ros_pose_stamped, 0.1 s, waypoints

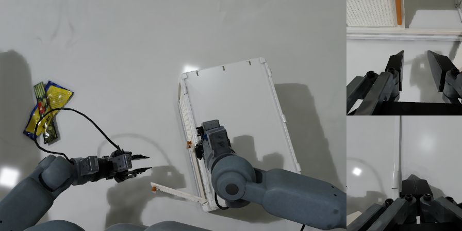R 356 10 282, 44 25 -87, 49 -87 0, 0. L 260 158 149, 36 -73 -58, -89 -45 1, 30. Camera 109 40 1463, 23 6 -97, 24 -97 0
right_pose: {position: {x: 0.3562, y: 0.0101, z: 0.2825}, orientation: {x: -0.935, y: -0.243, z: -0.250, w: 0.066}}
right_gripper: {position: 0.0000}
left_pose: {position: {x: 0.2604, y: 0.1581, z: 0.1495}, orientation: {x: 0.758, y: -0.464, z: 0.388, w: 0.243}}
left_gripper: {position: 0.0299}

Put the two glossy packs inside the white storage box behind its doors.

right_pose: {position: {x: 0.3474, y: 0.0018, z: 0.2685}, orientation: {x: -0.939, y: -0.245, z: -0.234, w: 0.060}}
left_pose: {position: {x: 0.3086, y: 0.1284, z: 0.1532}, orientation: {x: 0.734, y: -0.460, z: 0.421, w: 0.267}}
left_gripper: {position: 0.0405}
